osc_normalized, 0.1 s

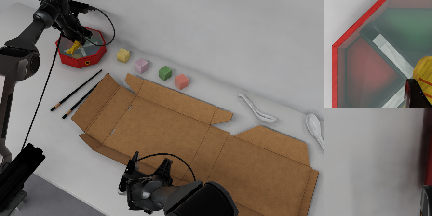R 210 -93 45, 58 0 -82, 82 1 58, 5. L 557 431 61, 32 2 -95, 9 -100 1, 24. Camera -201 -297 984, 54 28 -79, 46 -89 0

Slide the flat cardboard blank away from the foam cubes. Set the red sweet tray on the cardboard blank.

[-0.031, -0.044, -0.002, 0.003, -0.005, 0.025, 1.00, -0.003, -0.002, -0.004, 0.000, 0.000, 0.000, 0.81]
